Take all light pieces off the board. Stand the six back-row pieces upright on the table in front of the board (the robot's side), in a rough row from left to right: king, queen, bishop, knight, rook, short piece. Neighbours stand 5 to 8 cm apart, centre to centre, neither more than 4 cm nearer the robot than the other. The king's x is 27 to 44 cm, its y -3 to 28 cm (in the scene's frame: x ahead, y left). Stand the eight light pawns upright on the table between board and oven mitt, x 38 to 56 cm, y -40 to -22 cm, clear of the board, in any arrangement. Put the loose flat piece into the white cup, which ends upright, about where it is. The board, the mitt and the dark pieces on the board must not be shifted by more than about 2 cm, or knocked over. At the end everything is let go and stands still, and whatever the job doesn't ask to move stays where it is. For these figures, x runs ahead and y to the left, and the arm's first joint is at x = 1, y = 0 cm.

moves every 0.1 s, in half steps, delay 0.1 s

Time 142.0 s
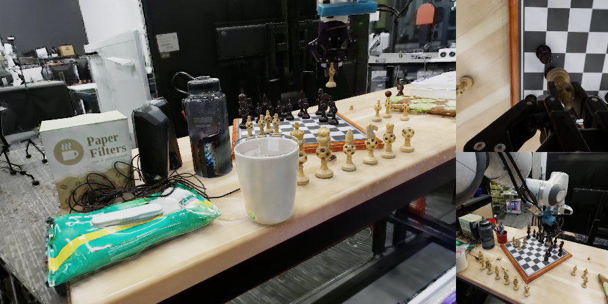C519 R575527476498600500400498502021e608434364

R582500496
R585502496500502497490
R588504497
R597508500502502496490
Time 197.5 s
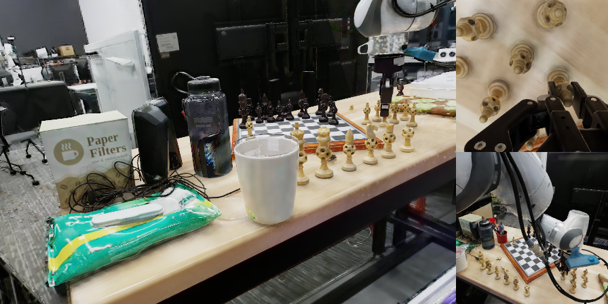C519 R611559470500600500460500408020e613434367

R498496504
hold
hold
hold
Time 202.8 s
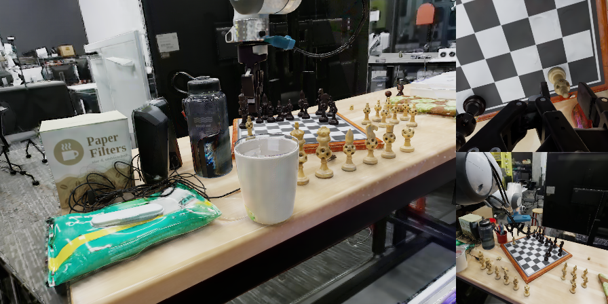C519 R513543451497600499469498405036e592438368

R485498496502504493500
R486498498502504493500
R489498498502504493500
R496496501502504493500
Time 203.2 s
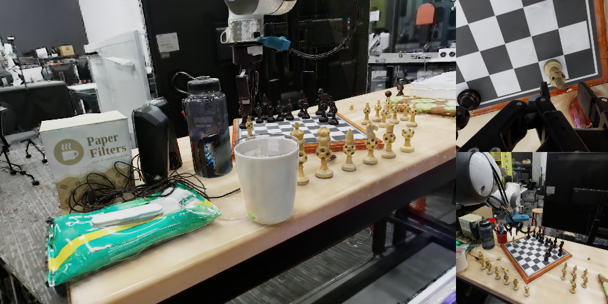C519 R510543450496600499469498405036e591439369

R500496500502504493500
R504496502502504493500
R506496501502504493500
R506498501502504493500
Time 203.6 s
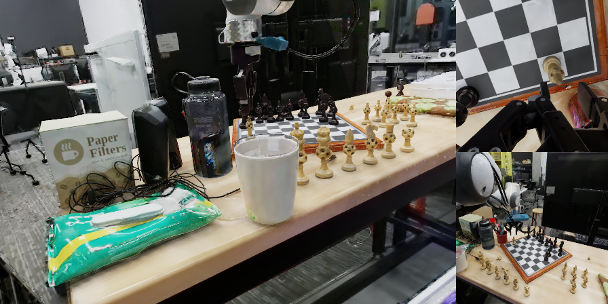C519 R509543450497600499469498405036e590439369

R504498499502504493500
hold
hold
hold
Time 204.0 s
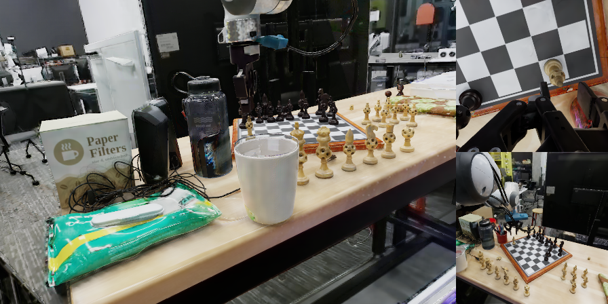C519 R510542450500600500468500405036e590439369

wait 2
R500516500
R497530500
R497542500
R496546501
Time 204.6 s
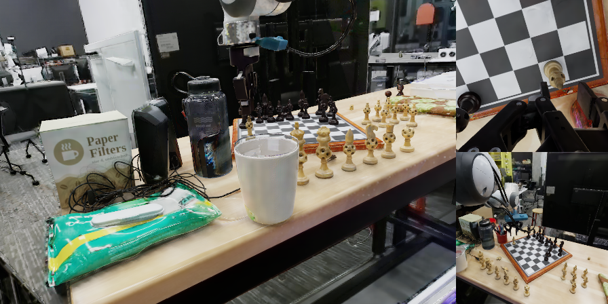C519 R510544450501600499467499405036e589440370

R494542502
R494534502
R494528502504500505500
R496524501504500505500
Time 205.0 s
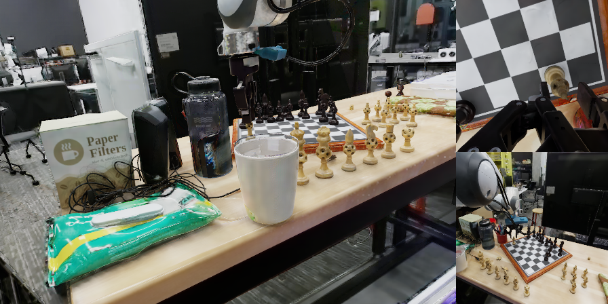C519 R510550450502600498467498405036e587442372

R497524500505500506500
R497524500505500506500
R499524498504500505500
R499518498504500505500
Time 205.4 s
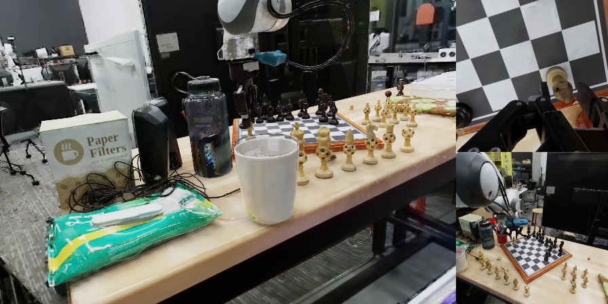C519 R510553450502600498467498405036e587442372

R497512500504500505500
R497508500505500506500
R497506500506500505500
R499506498505500506500
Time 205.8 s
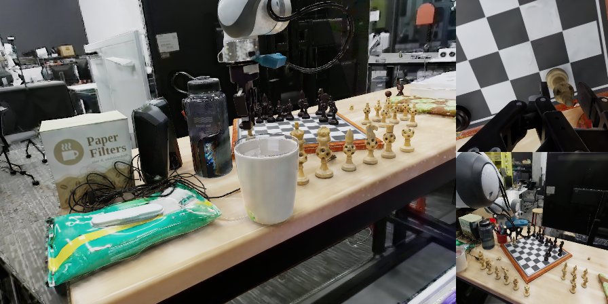C519 R510554450502600498467498405036e586443373

R499506498504500505500
R502504496
R502500496
R502496496
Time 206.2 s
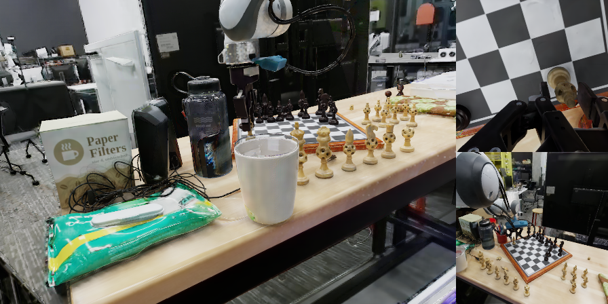C519 R509555450501600499467499405036e586443373

R502494496
R503492498
R503494498
R502496499
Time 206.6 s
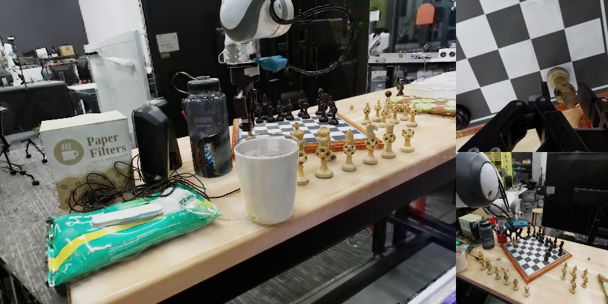C519 R509555450500600500467500405036e587442372

hold
hold
hold
hold
R500502500500500500464
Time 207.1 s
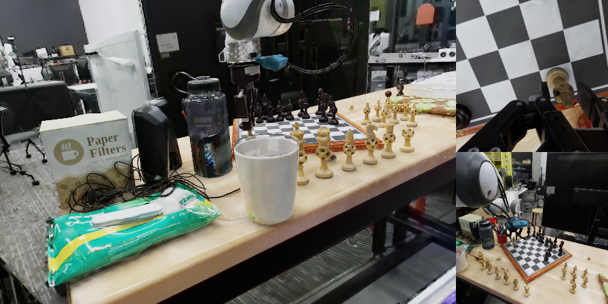C519 R510554450500600500467500405036e587442372

R500502500500500500464
R500502500500500500467
R500500500500500500478
R498500501500500500480
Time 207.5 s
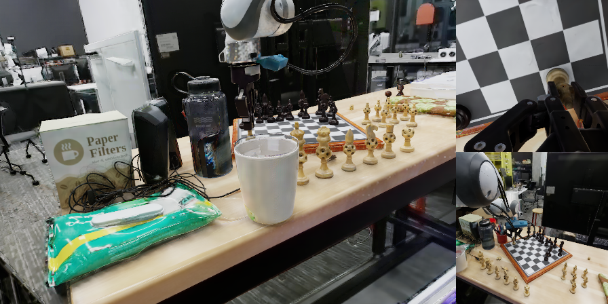C519 R510554450500600500467500405020e587442372

R498500501500500500480
R498500501500500500480
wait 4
R507482502
R514466502
R545462504
R574462505
R580472500
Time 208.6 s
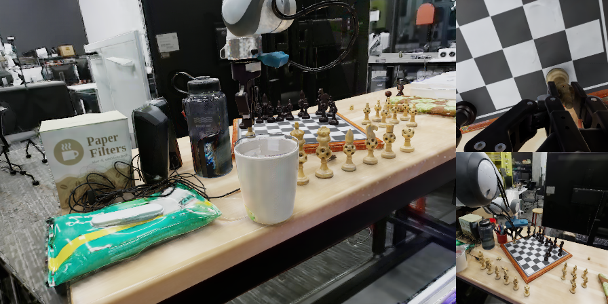C519 R511552451499600501467501406020e589441371

R594484495
R598492491
R606496491496496498490
R581496492
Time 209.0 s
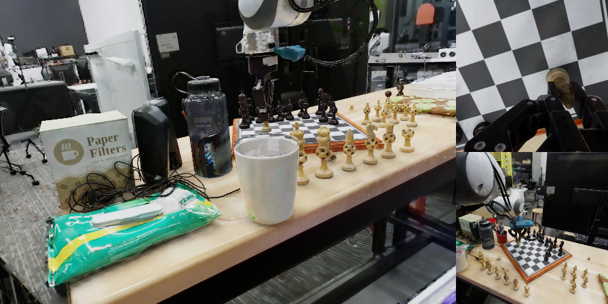C519 R523550453500600500466500406020e594438368

R580496493
R581496494
R592498499500494503490
R574498499502494503490
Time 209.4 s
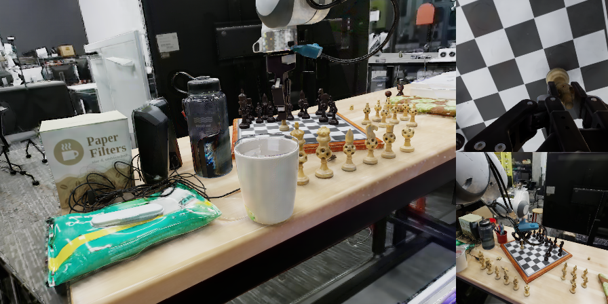C519 R537550453501600499466499406020e599435365

R577498500502496503490
R580498497
R592498499
R573496500502496503490
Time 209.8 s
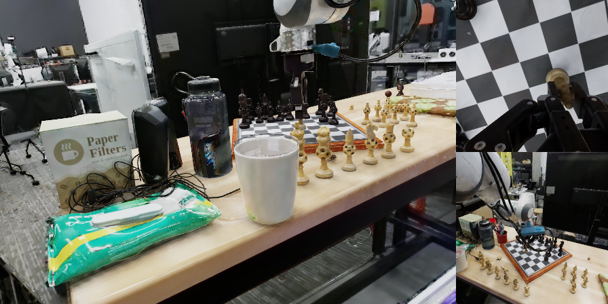C519 R549551454501600499466499406020e603434362

R576496501502494503490
R578496501502494503490
R591498502502494503490
R573498500
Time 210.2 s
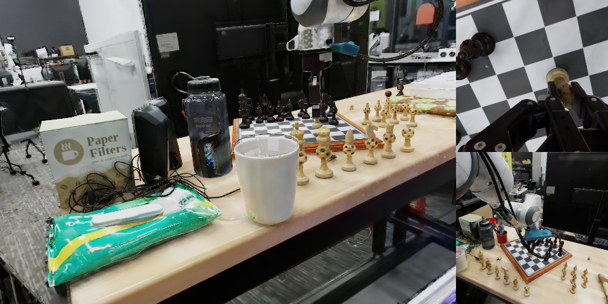C519 R560551455501600499466499406020e607433359

R576498501
R578498501
R588498504
R572496503
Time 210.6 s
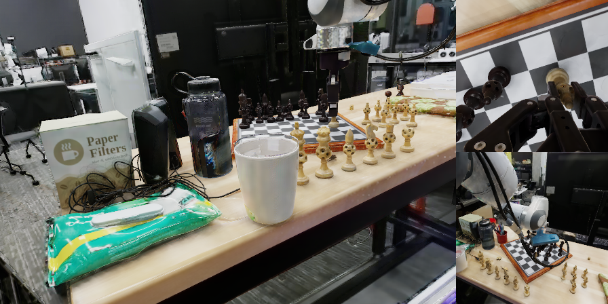C519 R570552455500600499466499406020e610432357

R575496504
R581498504
R592498506
R574498505
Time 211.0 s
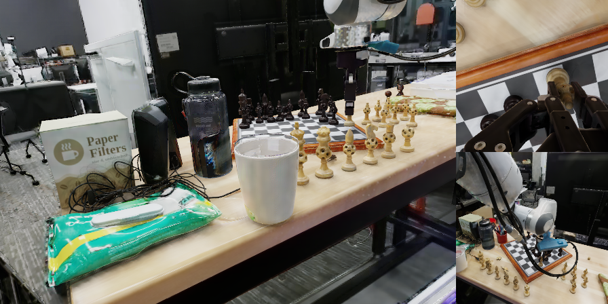C519 R582552456499600499466498406020e612431356

R578498504503494498490
R581498504503494498490
R593498508503494498490
R575496506503494498490
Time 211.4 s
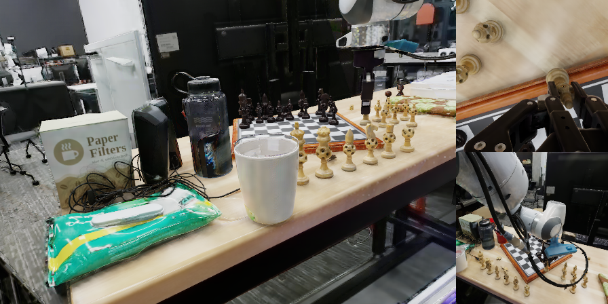C519 R593553457499600498465498406020e615431355

R580496507503494498490
R580498507503494498490
R580498507503494498490
R578502507504494499490
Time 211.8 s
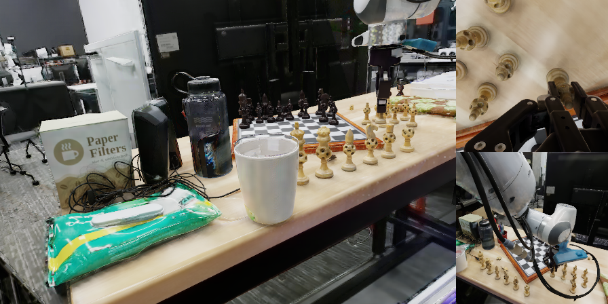C519 R604553458499600498465498406020e616431354

R568504504503494498490
R558506504503494498490
R548508504503494498490
R534506505503492498490
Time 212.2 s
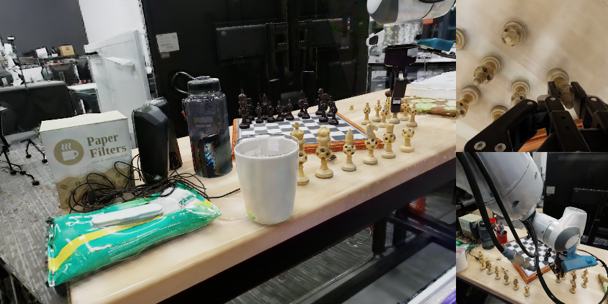C519 R613554458499600499465498406020e618431354

R526510505503492498490
R519514506503494498490
R519518506502494496490
R519522506500494497490
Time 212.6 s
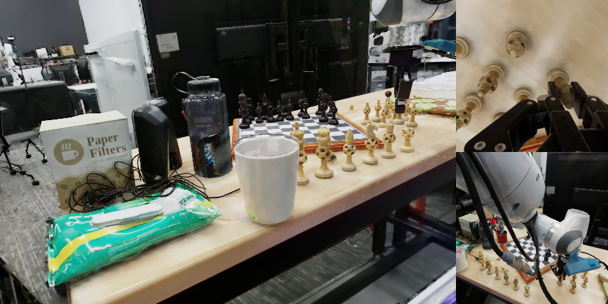C519 R616555458499600499465499406020e618431355

R520524507500494497490
R520524510
R517518510
R514512509
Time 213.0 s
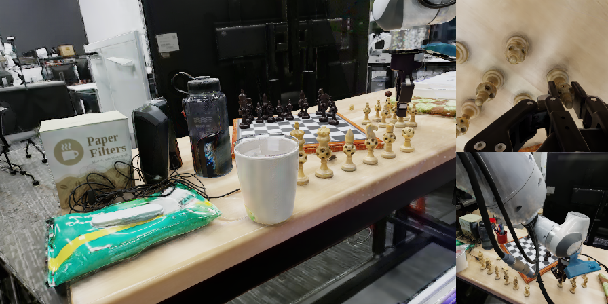C519 R617557458499600499466499406020e618431356

R512508509
R509504508
R509504508
R509504508
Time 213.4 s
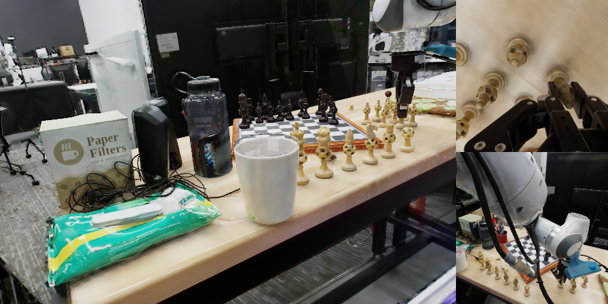C519 R618558458499600499467499406020e618431357

R506504505
R504502505
hold
hold
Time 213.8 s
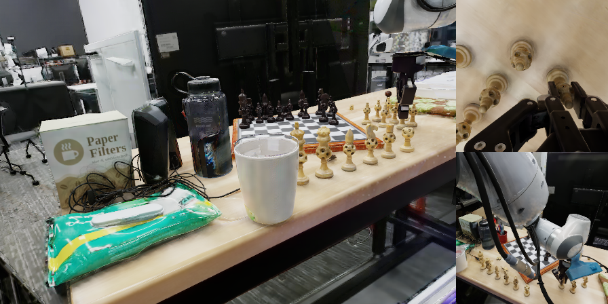C519 R618559458500600500468499405020e617432357

hold
R500498503
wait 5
R499502498500500500515
R499502498500500500515
R499502498500500500515
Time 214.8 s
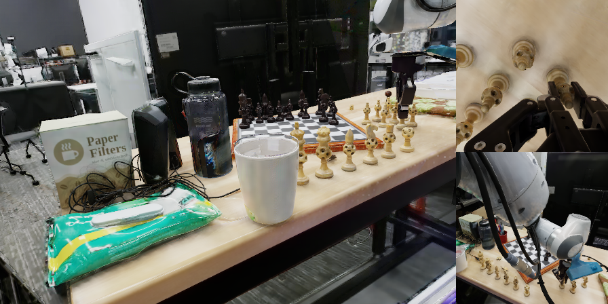C519 R619559459500600500468500405021e617432358

R499502498500500500514
R499502498500500500505
hold
R499478498
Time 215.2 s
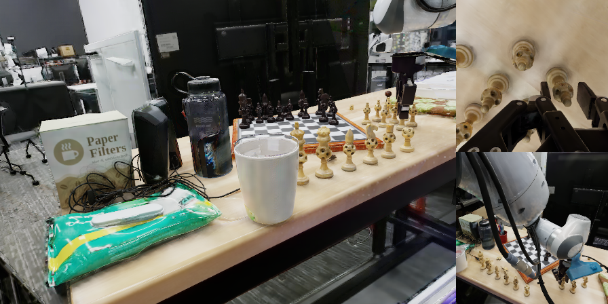C519 R619559459500600500468500405035e617432357

R497454500
R484422492500508500511
R469394478500516500511
R447398462499528498509
R432412449499536498500
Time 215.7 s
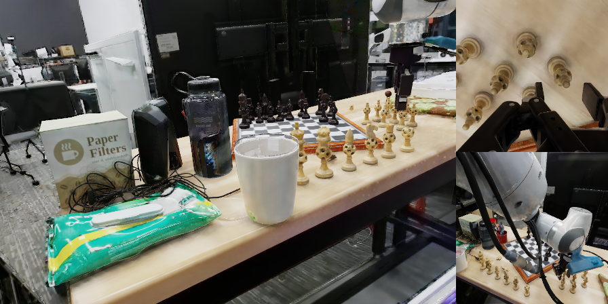C519 R616551460499600501464500407046e618431354

R438438447498534497500
R434462442496538498500
R430480437496544498500
R442490443496538498500
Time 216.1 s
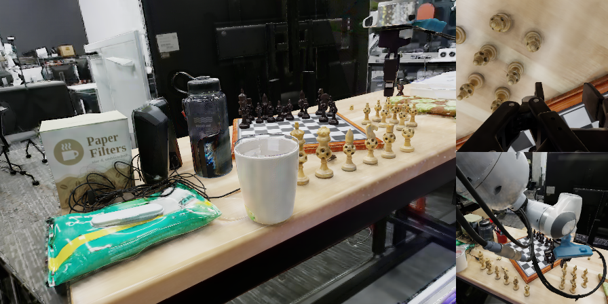C519 R604541456499600501447500415046e619430345

R437498440498538497500
R430500437498542497500
R442500443499536498500
R434502442499540498500
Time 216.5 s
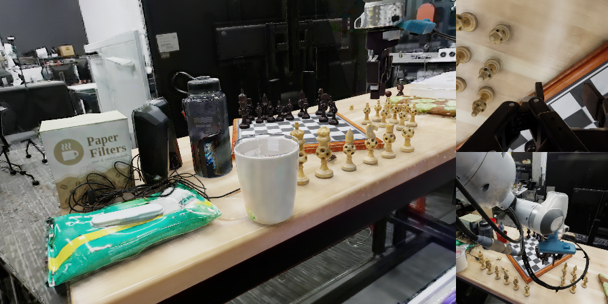C519 R594542450500600500433500426046e618430343

R430504440498544501500
R440504447498538501500
R435506446500540500500
R429508446501544502500
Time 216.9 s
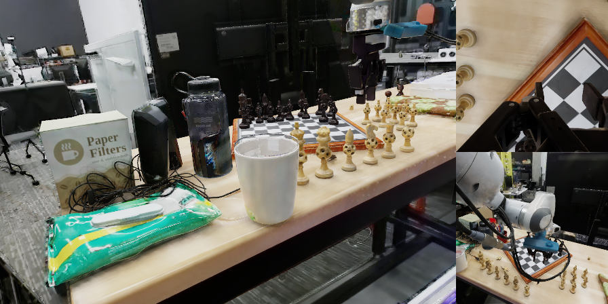C519 R585543445500600499422500438046e618430341

R438506451501538502500
R433506450503540500500
R430508450503542500500
R441506454503538500500
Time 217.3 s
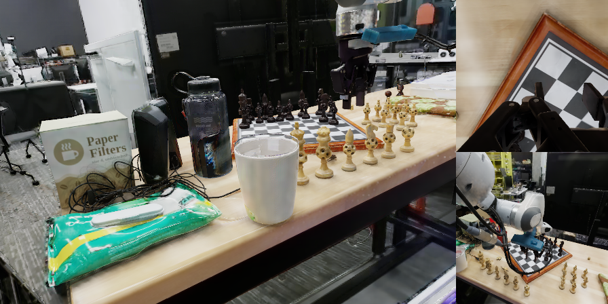C519 R575545440500600499412500453046e616430340

R437508452503540500500
R433510450503544500500
R442508456503538500500
R435510454503540500500
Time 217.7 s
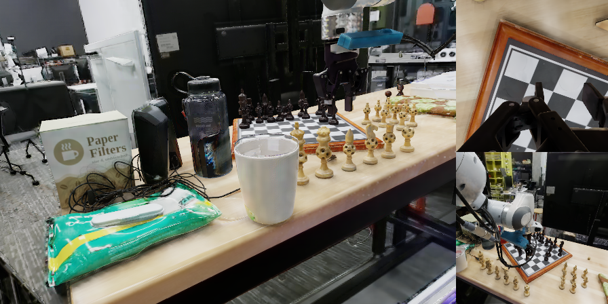C519 R565546434500600499405500470046e615430339

R431512454503544500500
R442512459501538502500
R436516458500540500500
R430518457500544500500
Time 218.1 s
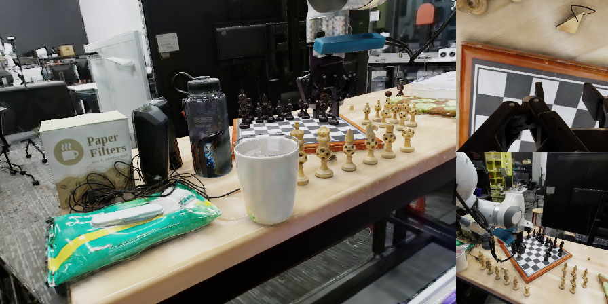C519 R555547429500600500401500488046e613430338

R440518463500538500500
R431518462500540500500
R426516461500544500500
R436512468500538500500
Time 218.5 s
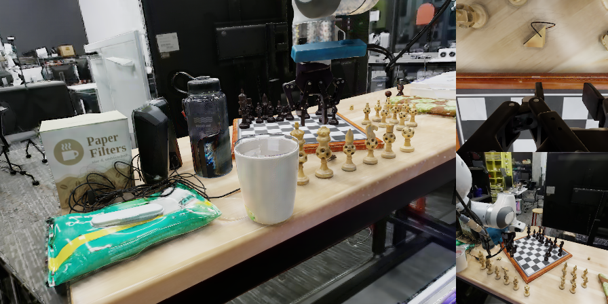C519 R545549423500600501400500506046e611430339

R434512469500536500500
R438510471498534501500
R442510473498534501500
R449510476497530500500
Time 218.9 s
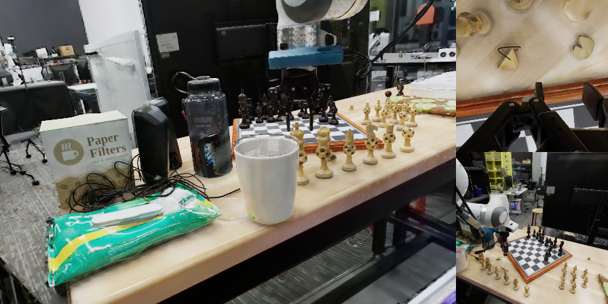C519 R535551418500600501403500524046e608430341

R457514480497524500500
R465516484499520498500
R473516488500516500500
R477516490500514500500
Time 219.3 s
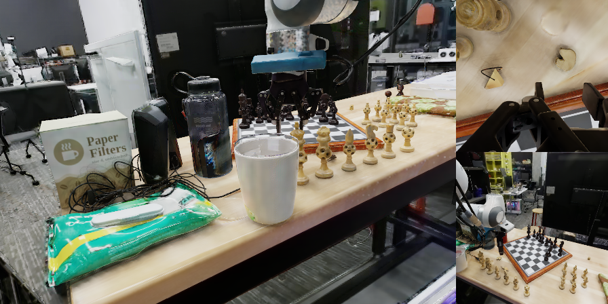C519 R530553416500600500406500533046e606431343

R480514490500514500500
R480512490499514498500
R480512490500512497500
R484510492500510497500
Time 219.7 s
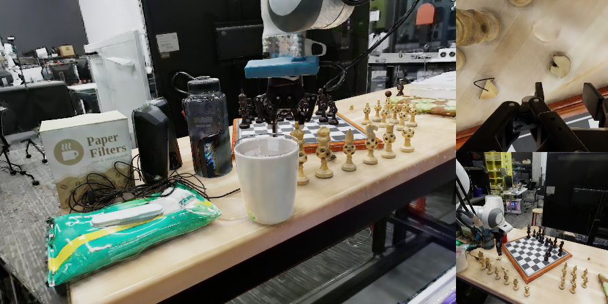C519 R528554415499600500407499537046e605431345

R488506494502506499500
R495504496
R498502497
R498502497
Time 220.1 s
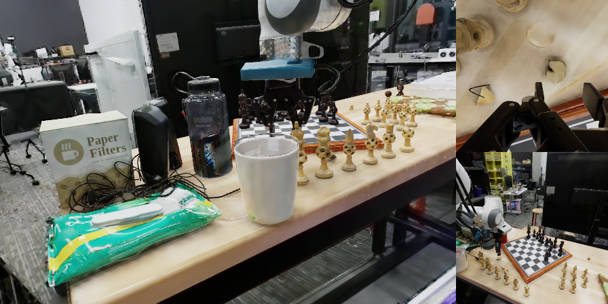C519 R527555415499600500408499539046e604431346

R498502497
hold
hold
hold
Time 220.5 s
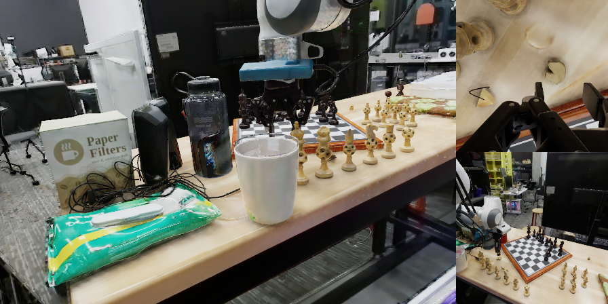C519 R527555414500600500408499540046e604431346

hold
hold
hold
R500516497
R500530493
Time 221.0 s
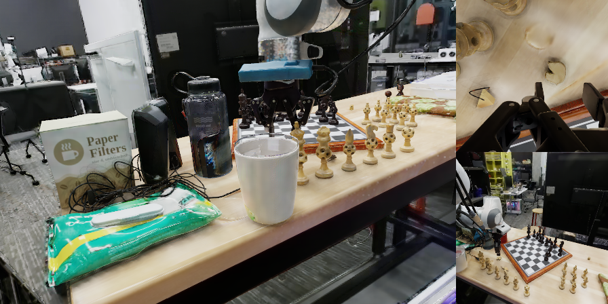C519 R527556414500600501408500540046e604431346

R501532492
R503538490
R504536492
R505534494
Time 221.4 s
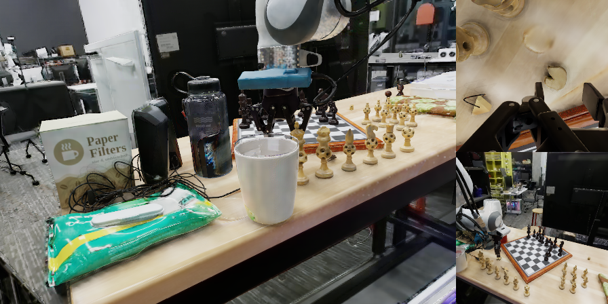C519 R526560414500600500408500540046e602431349

R505530494
R505520494
R506518495
R506518495
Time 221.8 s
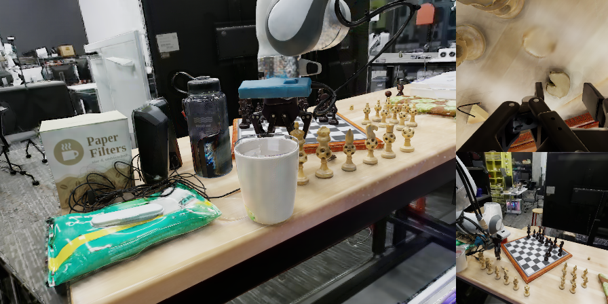C519 R526564413500600500408500540046e601432351

R506520495
R508520494
R506516495
R506510495
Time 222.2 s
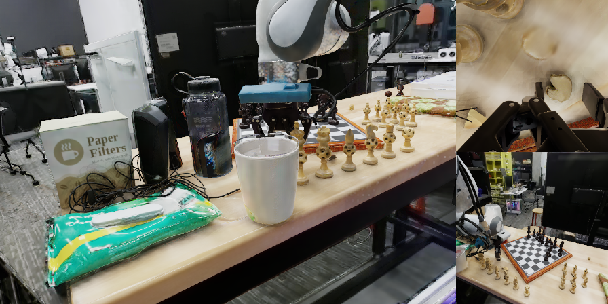C519 R526566413500600500408500540046e600432353

R506504495
R508502497
R508500497
R508500497
R506500498
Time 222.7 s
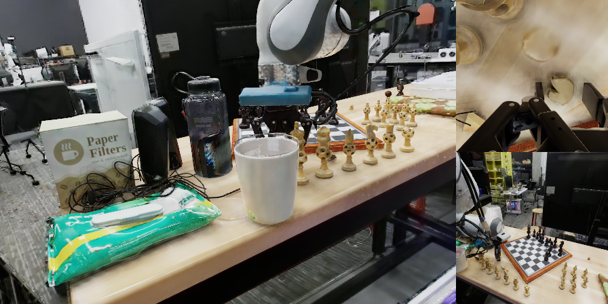C519 R526567413500600500408500540046e600433353

R506498498
R504496499
R503496500
R503494500
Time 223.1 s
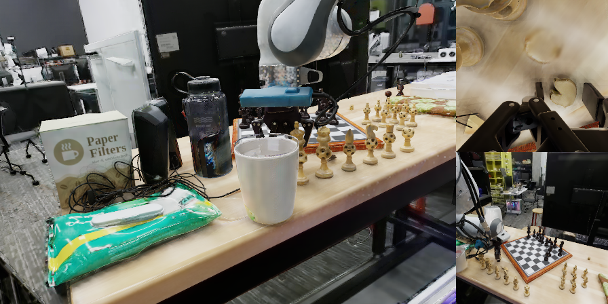C519 R526568413500600500408500540046e600432353

R503496500
R503496500
hold
hold
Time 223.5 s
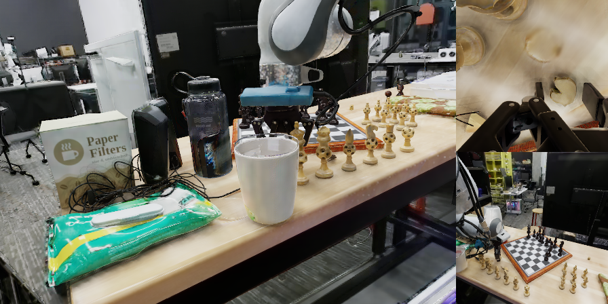C519 R526567413500600501408499540046e600432353

hold
hold
hold
R500502500499502498460
R500502500499502498460
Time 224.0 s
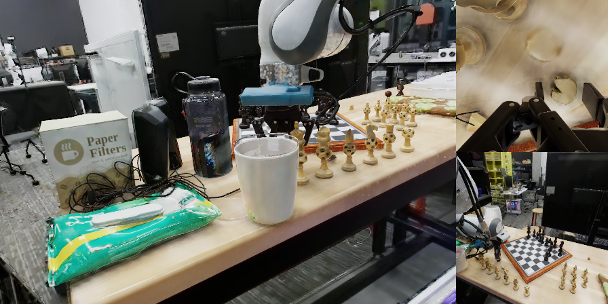C519 R527567413500600501408499540045e600432352

R500502500499500498460
R500502500499500498467
R500502500499500498474
R500502500499500498474
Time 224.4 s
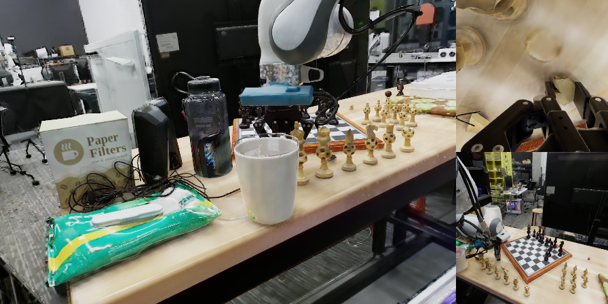C519 R527567413500600501409499541027e600432352

R500502500499500498474
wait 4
R500482500
R500462500
R496430498
